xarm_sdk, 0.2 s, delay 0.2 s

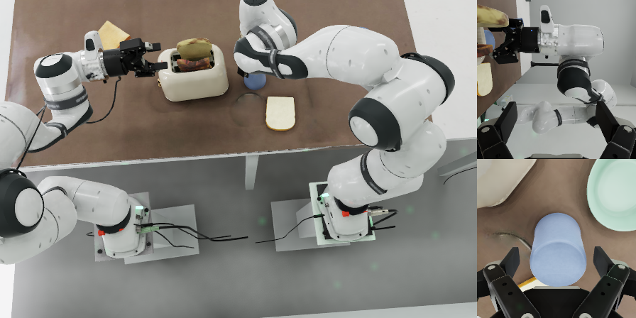R 451 -110 88, 0 0 -100, 75 -66 0, 88. L 377 155 302, 8 -100 -1, 1 -1 100, 88. Camera -178 -26 1145, 27 -1 -96, -7 -100 -1
right.set_servo_cartesian([450.9, -109.9, 87.5, 180.0, -0.2, 48.8])
right.set_gripper_position(850)
left.set_servo_cartesian([377.4, 154.7, 301.5, 90.3, 0.5, 4.3])
left.set_gripper_position(850)

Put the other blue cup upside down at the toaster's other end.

right.set_servo_cartesian([456.4, -174.8, 157.1, 181.4, -0.3, 42.0])
right.set_gripper_position(407)
left.set_servo_cartesian([377.4, 154.7, 301.5, 90.3, 0.6, 4.4])
